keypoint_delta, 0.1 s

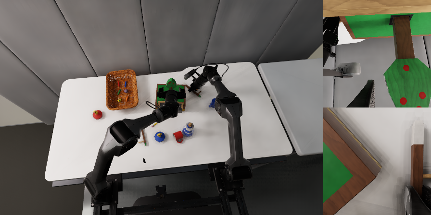R 183 965 642, -30 94 16, 72 12 69, 10. L 41 810 536, 3 56 83, -100 -2 5, 82. Camera 982, -1 88 47, 100 1 0

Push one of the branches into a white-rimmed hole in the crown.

R500487500507501506493499492 L484495494573517492488506484
